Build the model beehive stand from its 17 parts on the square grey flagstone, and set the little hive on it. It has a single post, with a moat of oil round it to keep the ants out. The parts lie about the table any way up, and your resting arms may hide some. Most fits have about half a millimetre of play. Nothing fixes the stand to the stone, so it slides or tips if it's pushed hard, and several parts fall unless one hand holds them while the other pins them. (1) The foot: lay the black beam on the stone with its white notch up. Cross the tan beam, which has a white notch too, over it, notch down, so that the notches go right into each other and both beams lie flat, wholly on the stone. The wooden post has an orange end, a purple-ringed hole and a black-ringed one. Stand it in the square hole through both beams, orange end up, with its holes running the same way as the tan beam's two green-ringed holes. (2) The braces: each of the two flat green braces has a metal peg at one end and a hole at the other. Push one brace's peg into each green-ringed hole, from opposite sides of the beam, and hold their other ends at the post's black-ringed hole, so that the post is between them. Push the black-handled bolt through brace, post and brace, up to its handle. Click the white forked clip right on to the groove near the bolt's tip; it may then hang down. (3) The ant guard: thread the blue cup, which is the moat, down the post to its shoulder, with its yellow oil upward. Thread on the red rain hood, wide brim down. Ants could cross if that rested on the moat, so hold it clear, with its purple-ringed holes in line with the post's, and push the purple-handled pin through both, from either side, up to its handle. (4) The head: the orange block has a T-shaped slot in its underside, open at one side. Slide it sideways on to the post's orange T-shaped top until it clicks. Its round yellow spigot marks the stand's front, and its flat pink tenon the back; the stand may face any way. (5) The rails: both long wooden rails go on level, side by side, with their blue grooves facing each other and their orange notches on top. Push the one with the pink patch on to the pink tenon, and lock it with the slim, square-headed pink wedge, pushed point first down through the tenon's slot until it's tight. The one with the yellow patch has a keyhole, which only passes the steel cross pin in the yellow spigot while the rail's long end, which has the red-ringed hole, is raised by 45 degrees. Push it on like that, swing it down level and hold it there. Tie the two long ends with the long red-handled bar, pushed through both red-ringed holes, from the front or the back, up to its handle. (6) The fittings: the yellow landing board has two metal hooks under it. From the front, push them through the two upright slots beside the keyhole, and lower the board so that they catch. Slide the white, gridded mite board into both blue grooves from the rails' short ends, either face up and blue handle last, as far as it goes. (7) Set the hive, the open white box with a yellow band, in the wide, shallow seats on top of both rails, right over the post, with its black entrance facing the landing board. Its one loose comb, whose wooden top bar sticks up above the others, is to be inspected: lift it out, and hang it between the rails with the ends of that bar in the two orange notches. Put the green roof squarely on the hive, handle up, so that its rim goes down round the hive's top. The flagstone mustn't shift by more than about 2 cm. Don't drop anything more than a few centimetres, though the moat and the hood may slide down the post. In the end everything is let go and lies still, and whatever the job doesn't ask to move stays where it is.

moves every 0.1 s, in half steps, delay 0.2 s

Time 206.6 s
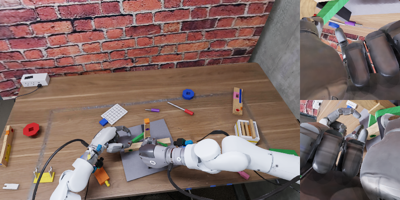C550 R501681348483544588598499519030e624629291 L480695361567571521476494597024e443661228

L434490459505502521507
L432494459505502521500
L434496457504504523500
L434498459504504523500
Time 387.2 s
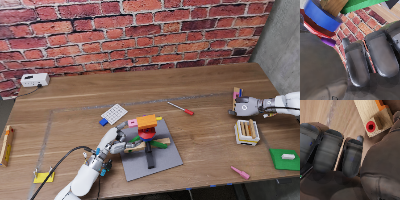C550 R614706412520572567596499472062e619614307 L488683359595526517482501598074e425652244

R509506509500502498492
R508508511500502500492
R506510511e462508522
R509506506500502500460
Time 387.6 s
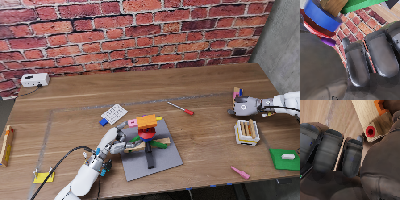C550 R614708414520572567596499472059e614615311 L488683359595526517482501598074e425652244

R510502502498500500460
R504500501498498500460
R504500501498498500460
R502500500500500502460
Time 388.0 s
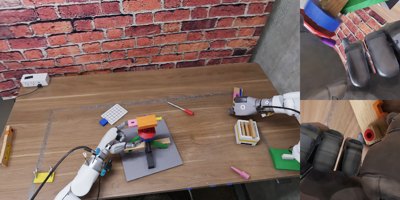C550 R615709415521571567596499471045e609616314 L488683359595526517482501598074e425652244

hold
hold
hold
hold
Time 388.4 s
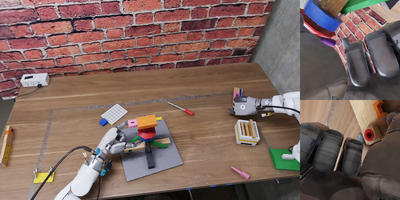C550 R615709415521571567596499471045e611615313 L488683359595526517482501598074e424652243

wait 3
R486474496496502497490 L490496472502498498500
R475446492494504497490 L481492444503498496500
R459434487494502497490e580446454 L478498434501498496500
R429446487490502496490 L482494436501496494500
R420458481487506492490 L484488435501496494500
R421462477485508492490 L485486431501496494500
